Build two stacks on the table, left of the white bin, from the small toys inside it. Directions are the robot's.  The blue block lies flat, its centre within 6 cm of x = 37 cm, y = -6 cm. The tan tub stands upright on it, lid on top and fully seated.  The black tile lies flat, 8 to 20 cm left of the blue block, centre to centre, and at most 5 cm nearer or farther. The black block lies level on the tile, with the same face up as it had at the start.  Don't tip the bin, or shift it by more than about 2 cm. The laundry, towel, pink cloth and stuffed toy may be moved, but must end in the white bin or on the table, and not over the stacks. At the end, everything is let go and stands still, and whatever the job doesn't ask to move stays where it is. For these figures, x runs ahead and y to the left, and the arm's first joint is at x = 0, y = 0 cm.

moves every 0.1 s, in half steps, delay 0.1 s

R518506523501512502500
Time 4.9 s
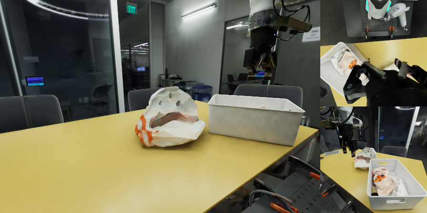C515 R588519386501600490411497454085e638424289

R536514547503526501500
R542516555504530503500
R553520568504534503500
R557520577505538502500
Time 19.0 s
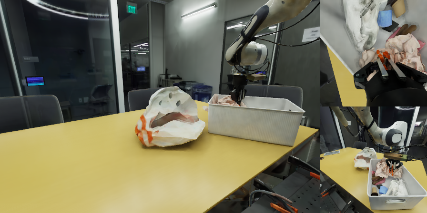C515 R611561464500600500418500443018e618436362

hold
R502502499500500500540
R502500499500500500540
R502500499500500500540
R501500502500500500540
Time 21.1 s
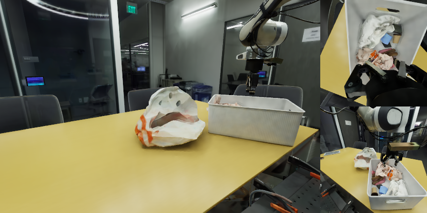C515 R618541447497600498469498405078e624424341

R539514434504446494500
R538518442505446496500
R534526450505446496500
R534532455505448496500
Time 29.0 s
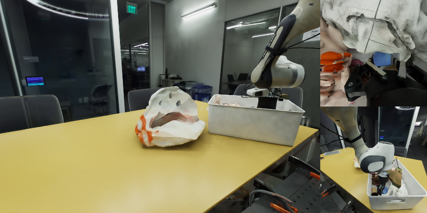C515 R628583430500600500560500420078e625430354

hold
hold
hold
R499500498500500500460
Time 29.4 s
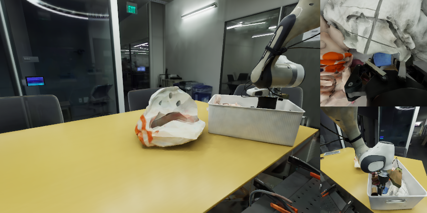C515 R628583430500600500560500420078e625430354

R499500498500500500460
R499500498500500500460
R499500498500500500460
R499500498500500500460
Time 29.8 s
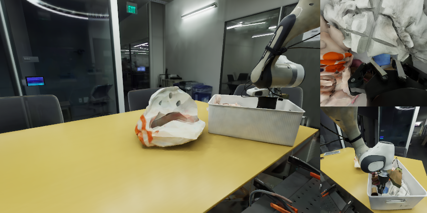C515 R628583430500600500560500420056e625430354

R499500498500500500460
R499500498500500500460
hold
R496476495
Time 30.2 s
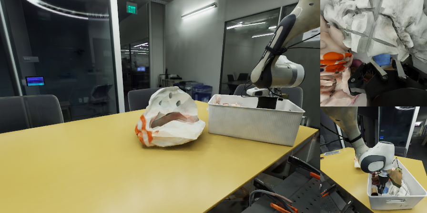C515 R628583430500600500560500420056e625430354

R492452493
R490420489500504500490
R489394486497508499490
R491362482497522499490
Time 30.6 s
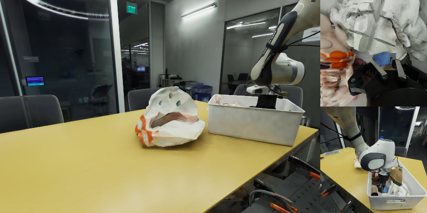C515 R627579431499600500560501420056e625429351

R496342482499532498490
R499330480498540496490
R503326479500542496490
R495338467497546495490
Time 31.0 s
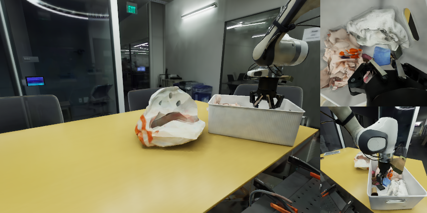C515 R625558431498600500547501412056e626423336

R485350456497550495490
R467388440497550495490
R455420429497546495490
R455450429498540492490
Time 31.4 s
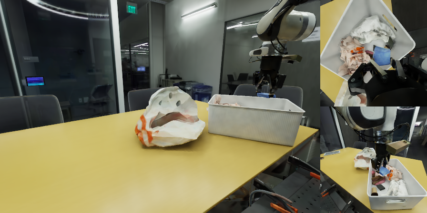C515 R621537427497600501525501403056e627420319

R451478421498536492490
R450494415499534494490
R448502410497534495490
R464502426498526496490
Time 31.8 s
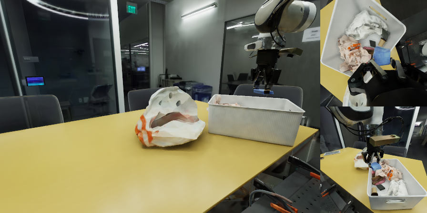C515 R611533419498600500508500400056e627419310

R461508428498526496490
R456514428499530498490
R447522421499534498490
R459518438502528499490
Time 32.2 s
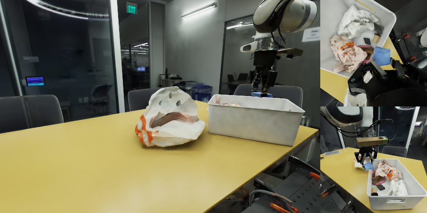C515 R603536409499600499494499400056e627420304

R461528441504530498490
R461538446504534500490
R458548445504536500490
R460562448504538500490
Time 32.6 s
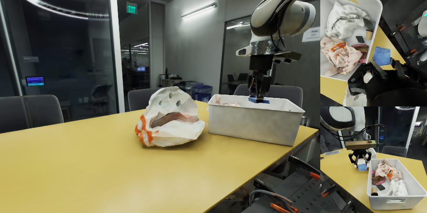C515 R597540402500600498482498402056e626420301

R463574456504540498490
R468576462504540498490
R476586474502538499490
R482594482502538499490
